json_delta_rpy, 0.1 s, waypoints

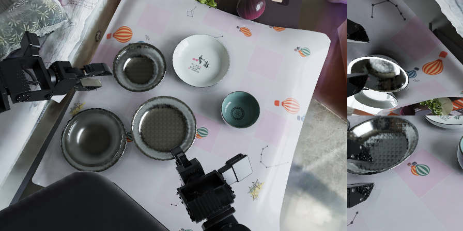R 273 23 42, 35 43 -83, -53 -63 -56, 7. L 391 305 75, 54 -46 -70, 54 -45 71, 23. Camera 167 -12 902, 23 10 -97, 41 -91 0

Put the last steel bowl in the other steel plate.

{"right": {"position": {"x": -2.5, "y": -8.3, "z": 16.5}, "rotation": {"roll": 0.6, "pitch": -0.5, "yaw": -0.3}, "grip": 0.00}, "left": {"position": {"x": 0.8, "y": 0.6, "z": 0.7}}}
